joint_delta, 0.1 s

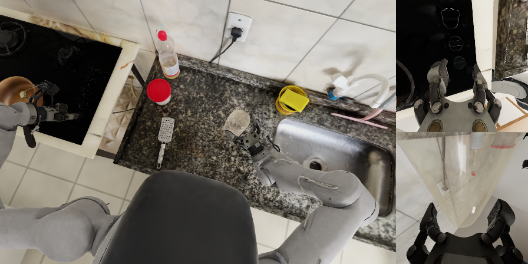R joints 17 -62 -75 -99 -166 -7 79, 460 -87 140, 64 76 13, -77 64 0, 121. L joints 154 -19 -153 -83 -7 -35 -60, 295 596 112, 41 -27 -87, -13 -96 24, 54. Camera 187 -3 943, 22 7 -97, 29 -96 0

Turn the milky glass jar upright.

R496493508507507503494500 L499499490500494501488501
